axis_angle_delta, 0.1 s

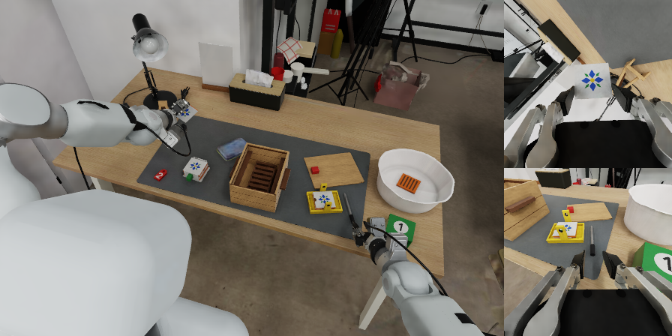R 563 -351 57, 79 28 -55, 33 -95 -1, 35. L 766 315 192, 88 10 -47, -42 64 -65, 66. Camera -74 -188 968, 63 18 -75, 28 -96 0

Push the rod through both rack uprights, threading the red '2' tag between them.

right position: 0.0 0.0 0.0; rotation: -0.06 -0.98 -0.20 0.2; gripper: 3.4
left position: 2.2 5.1 -1.7; rotation: 0.81 0.51 -0.29 16.8; gripper: 2.5
